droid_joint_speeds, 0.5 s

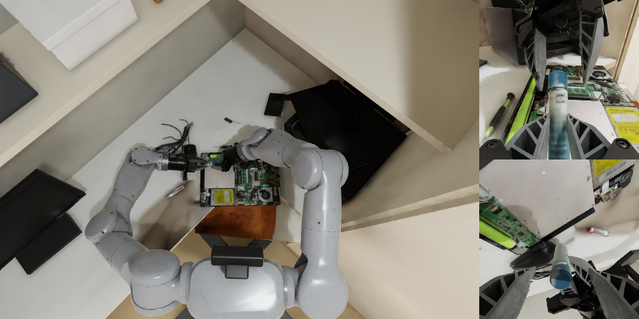R joints -162 89 113 -79 -49 0 -40, 416 100 113, -10 73 -68, -86 28 42, 50. L joints 56 -43 -37 -61 -46 -17 -72, 413 139 83, 6 -95 -30, -100 -8 5, 14. Camera 67 0 1232, 31 1 -95, 4 -100 1

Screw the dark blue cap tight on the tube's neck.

[0.01, 0.03, -0.04, 0.02, 0.05, 0.02, -0.03, 0.57, 0.00, 0.00, 0.00, 0.00, 0.00, 0.00, 0.00, 1.00]
